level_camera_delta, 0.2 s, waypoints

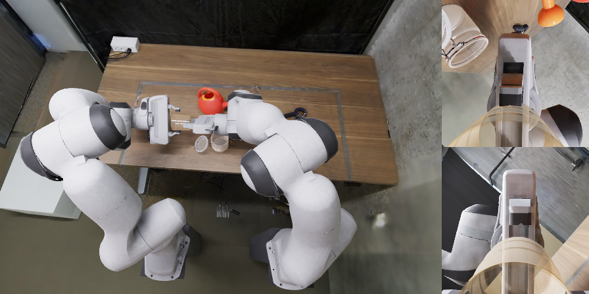R -136 906 483, -100 1 6, 4 77 64, 58. L -178 903 492, 100 0 -6, 5 -63 77, 77. Camera 1100, 0 92 38, 100 0 0

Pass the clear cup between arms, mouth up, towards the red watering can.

R520498504500500496498 L457500501501500499501
